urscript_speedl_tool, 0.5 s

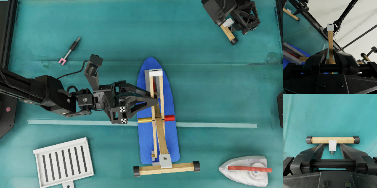R 261 786 450, -6 100 -4, -48 1 88, 41. L 16 671 177, 100 0 8, 5 -76 -65, 10. Camera 799, -1 96 27, 100 1 0

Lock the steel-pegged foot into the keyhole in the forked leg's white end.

speedl(in_tool([0.000, 0.004, -0.011, -0.02, -0.01, 0.01]), a=5) # right
rq_move(255) # right
speedl(in_tool([0.000, 0.000, 0.000, 0.00, 0.00, 0.00]), a=5) # left
rq_move(255) # left
